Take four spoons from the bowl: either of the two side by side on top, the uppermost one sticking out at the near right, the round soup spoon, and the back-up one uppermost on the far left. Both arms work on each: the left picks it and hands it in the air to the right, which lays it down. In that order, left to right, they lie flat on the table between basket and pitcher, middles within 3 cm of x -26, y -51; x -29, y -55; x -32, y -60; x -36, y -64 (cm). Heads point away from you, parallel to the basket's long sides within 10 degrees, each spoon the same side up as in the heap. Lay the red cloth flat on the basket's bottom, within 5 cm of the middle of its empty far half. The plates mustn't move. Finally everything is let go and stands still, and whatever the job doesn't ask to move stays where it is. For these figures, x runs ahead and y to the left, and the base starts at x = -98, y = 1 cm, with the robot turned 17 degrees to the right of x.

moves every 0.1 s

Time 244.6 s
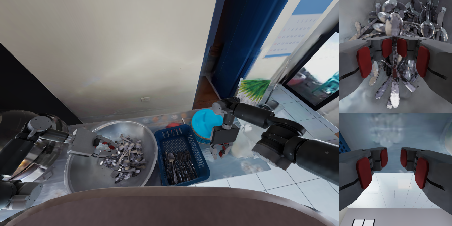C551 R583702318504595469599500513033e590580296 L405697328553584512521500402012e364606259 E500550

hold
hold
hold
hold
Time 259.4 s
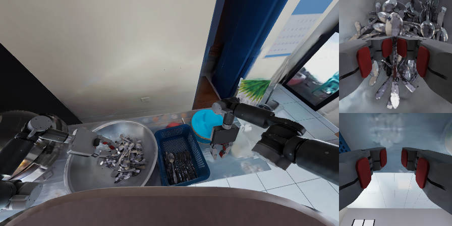C551 R583702318504595469599500513036e590580296 L405697328553584512521500402012e364606259 E500550

hold
hold
hold
hold
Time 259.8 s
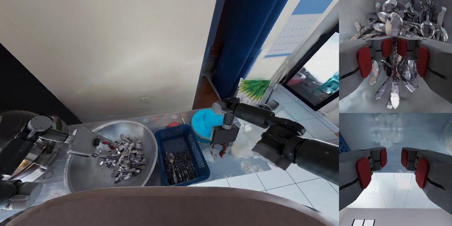C551 R583702318504595469599500513038e590580296 L405697328553584512521500402012e364606259 E500550

hold
hold
hold
hold
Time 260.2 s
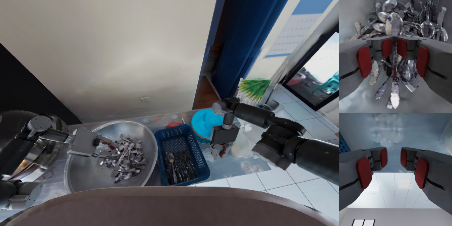C551 R583702318504595469599500513033e590580296 L405697328553584512521500402012e364606259 E500550

hold
hold
hold
hold
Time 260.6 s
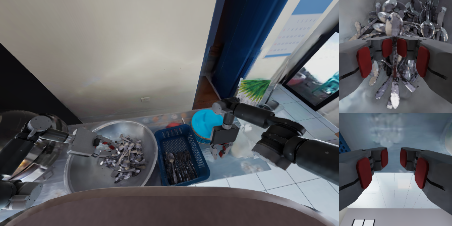C551 R583702318504595469599500513033e590580296 L405697328553584512521500402012e364606259 E500550

hold
hold
hold
hold
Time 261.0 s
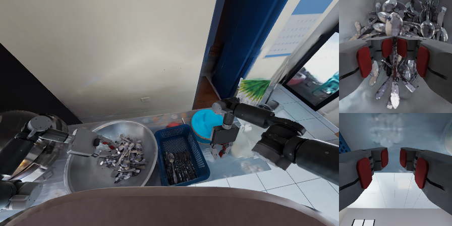C551 R583702318504595469599500513035e590580296 L405697328553584512521500402012e364606259 E500550

hold
hold
hold
hold
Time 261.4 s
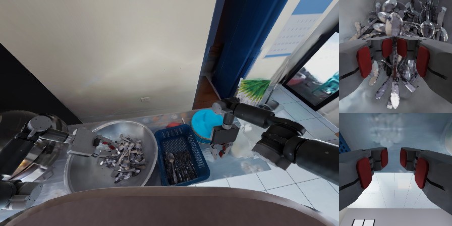C551 R583702318504595469599500513033e590580296 L405697328553584512521500402012e364606259 E500550

hold
hold
hold
hold
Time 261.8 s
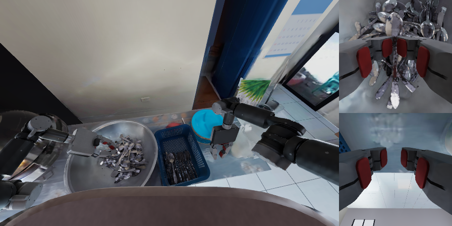C551 R583702318504595469599500513037e590580296 L405697328553584512521500402012e364606259 E500550

hold
hold
hold
hold
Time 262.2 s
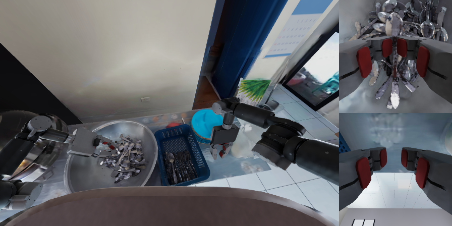C551 R583702318504595469599500513038e590580296 L405697328553584512521500402012e364606259 E500550

hold
hold
hold
hold
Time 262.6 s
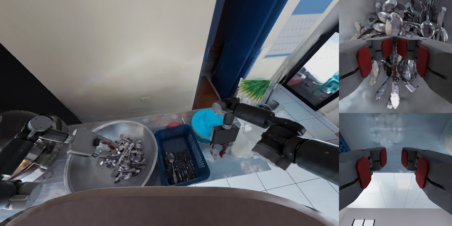C551 R583702318504595469599500513038e590580296 L405697328553584512521500402012e364606259 E500550

hold
hold
hold
hold
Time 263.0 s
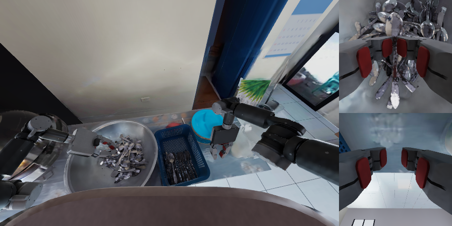C551 R583702318504595469599500513037e590580296 L405697328553584512521500402012e364606259 E500550

hold
hold
hold
hold
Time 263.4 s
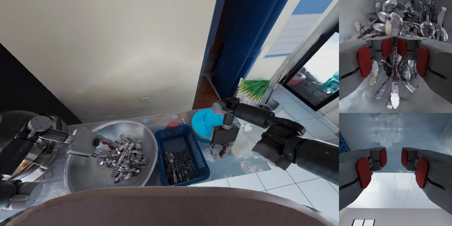C551 R583702318504595469599500513037e590580296 L405697328553584512521500402012e364606259 E500550

hold
hold
hold
hold
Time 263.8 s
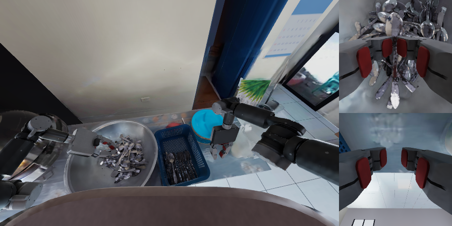C551 R583702318504595469599500513035e590580296 L405697328553584512521500402012e364606259 E500550

hold
hold
hold
hold
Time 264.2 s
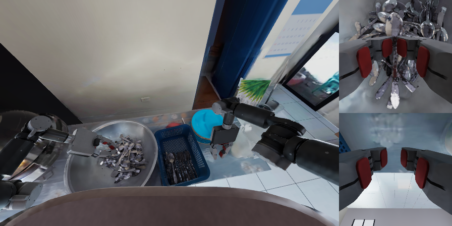C551 R583702318504595469599500513034e591580296 L405697328553584512521500402012e364606259 E500550

hold
R498483500505501504512 L512483502496493497500
R497466501510502509506 L524465505493487495500
R495460501515503511500e603560453 L529456507493486494500
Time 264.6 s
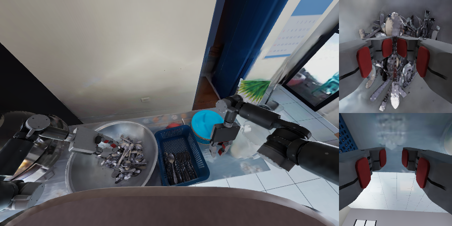C550 R578698319497596472599506511042e598585292 L410689328556582513534492406012e363607257 E500550

R500457493517503513500e600557446 L528458506492486494500
R503459492516502511500e579539453 L520472504495490496500
R505468492512502508500e555524463 L512486503497494498500
R504479493508501507500e534513474 L511489503498496498500
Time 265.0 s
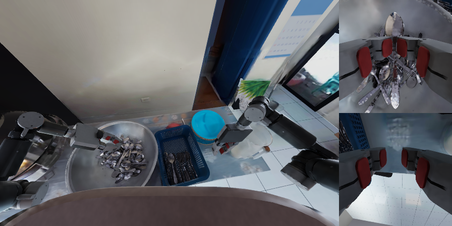C550 R577688318484598488598517509042e620598279 L418679329558580514545483413012e365608257 E500550

R500492497503501504500 L510490503498496498500
R497494499502502504500 L510489502498495498500
R495494501502502504500 L510489502498496498500
R497495500502501503500 L508492502498497499500
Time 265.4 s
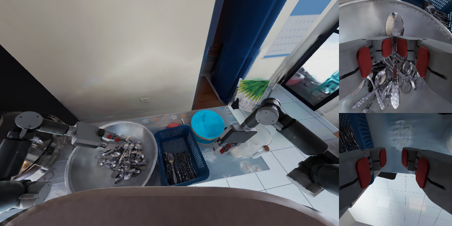C550 R576685318478597492597522508042e625600275 L421675330560579516551479416012e367609257 E500550

R496496500502501503505 L509494502498496499500
R495497500502502504500 L512494503498495498500
R494497500502502505500 L513494503497495498500
R494497500501501504500 L513495503497496498500
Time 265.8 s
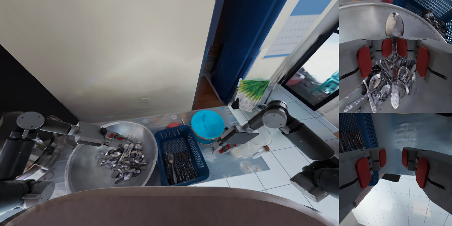C550 R573684318472596495596528506043e627602271 L426673332560578517556474421012e369610258 E500550

R495497500501501504500 L513495503498496498500
R494497501502502505500 L513494503497495498500
R497498500502501503500 L509496502498497498500
R497498499501501503500 L509497502499497498500
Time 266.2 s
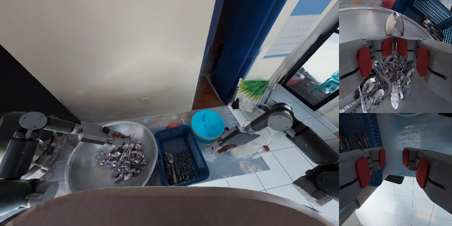C550 R572683318467595498594533505044e629603268 L430671333561577518559470425012e372611258 E500550

R495498500501502504500 L512497503498496499500
R494498500502502504500 L514497504497496498500
R495497500502501504500 L514497504498496498500
R495497500501501504500 L514497504498495498500
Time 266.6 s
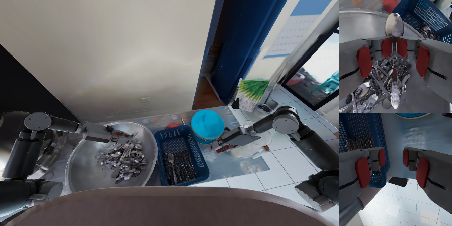C550 R569682318461592501592539504044e631605264 L436670335562576520564466431012e375613259 E500550

R494497500502502504500 L515497503497496498500
R495498500502501503500 L510498502498497499500
R496498499501501503500 L511497503498497499500
R495497500501502504505 L513497504498496498500
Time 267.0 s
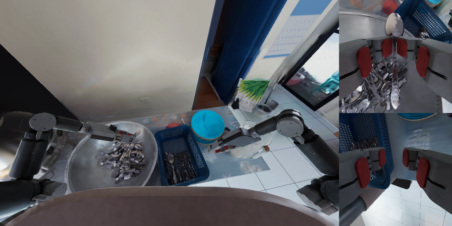C550 R567681319456590505590544503044e632606260 L441669336562575521567462436012e379614259 E500550

R494498500502502505500 L514497503498495498500
R494498500502501505500 L514497504498495498500
R495497499501501504500 L515497503497496498500
R495497500501502504500 L514497503497496498500
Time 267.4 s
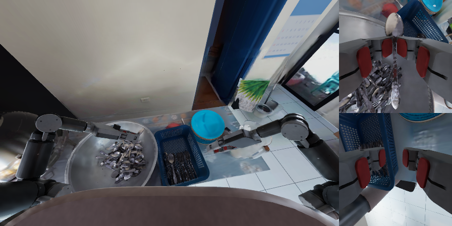C550 R564680319450586508587550502044e632608256 L447668337563574522570458442012e383615260 E500550

R496498500501501503500 L511497503498497498500
R495498500501501503500 L510498502498497498500
R493497500502502503500 L513498503498496498500
R492498499502502503505 L514497504498495498500
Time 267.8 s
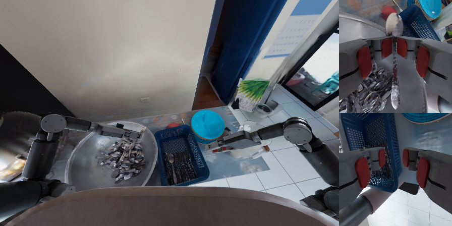C550 R562679319447584511584554502044e632610253 L452667339564573524572454448012e387616260 E500550

R492498499501501504500 L514498503498495499500
R492497500501501504500 L514498503498496499500
R492497501502502503500 L515497503497496498500
R494498500502501503500 L511498503498497498500
